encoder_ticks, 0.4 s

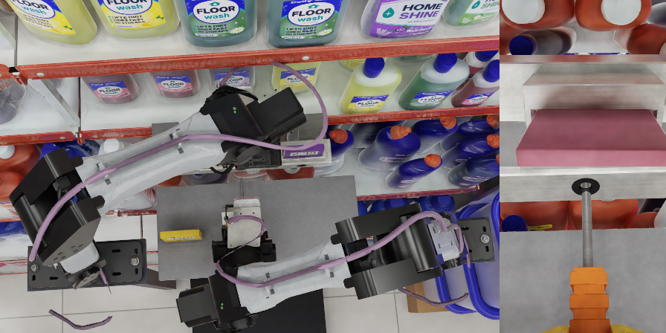R joints 102 118 75 -61 46 107, 52 27 58, 73 -2 -68, 0 -100 2, 15. L joints -63 99 77 -64 -8 -63, 165 30 114, 15 1 -99, 0 -100 -1, 85. Camera -84 22 1116, 22 -1 -98, -6 -100 0
3203,3386,2905,1355,2567,3264,15,1328,3178,2919,1318,1961,1333,85

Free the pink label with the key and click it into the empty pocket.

3197,3388,2905,1359,2570,3259,0,1333,3196,2886,1369,1969,1337,86
